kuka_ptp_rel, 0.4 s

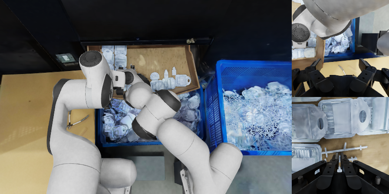R joints 54 65 -24 -94 -4 178 -76, 638 152 363, 50 -1 -87, 86 -12 50, 4. L joints 1 -41 0 -153 -1 111 45, 327 220 756, -1 -1 -100, -100 -1 1, 85. Camera 3 51 1622, 35 1 -94, 0 -100 -1

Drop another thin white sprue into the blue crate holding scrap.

R: PTP_REL {A1 1.63, A2 -3.24, A3 -0.84, A4 -3.49, A5 -0.09, A6 0.01, A7 0.02}
R: GRIP(0.0)
